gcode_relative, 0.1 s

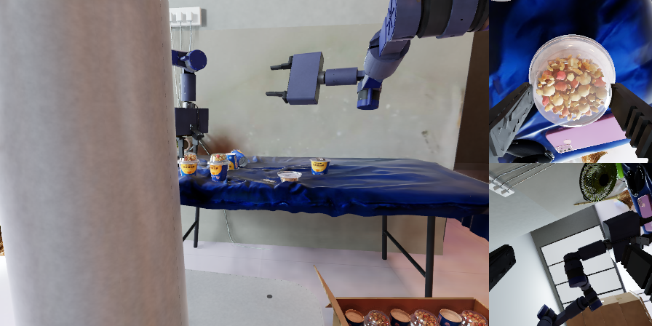R 463 -131 319, 30 95 0, -36 11 -93, 82. L 413 140 88, 2 5 -100, -91 42 0, 53. Camera -411 -202 217, 97 18 -18, 18 -98 0

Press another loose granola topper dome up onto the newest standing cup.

T1 G91 G1 X0.0 Y0.0 Z0.0 A0.0 B0.0 C0.0 S82.0
T2 G91 G1 X-0.2 Y0.2 Z5.1 A-0.1 B0.1 C0.0 S49.2
